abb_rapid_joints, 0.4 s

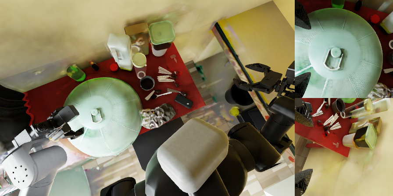R joints 22 -25 -72 -151 4 75 96, 269 -453 295, 76 29 -59, 36 -93 1, 92. L joints 45 85 62 -137 11 57 -83, 368 367 273, 20 -18 -96, -96 -24 -16, 92. Camera 207 68 958, 18 -8 -98, -40 -92 0
T_ROB_R: MoveAbsJ [22.5,-25.4,-71.7,-151.0,4.1,75.0,95.7], vmax, fine, tool0;
T_ROB_R: g_MoveTo 92.4;
T_ROB_L: MoveAbsJ [44.8,84.5,62.2,-136.7,11.4,57.4,-83.0], vmax, fine, tool0;
T_ROB_L: g_MoveTo 92.4;

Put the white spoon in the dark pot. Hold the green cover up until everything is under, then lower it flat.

T_ROB_L: MoveAbsJ [47.5,102.2,55.6,-131.6,15.7,52.6,-79.7], vmax, fine, tool0;
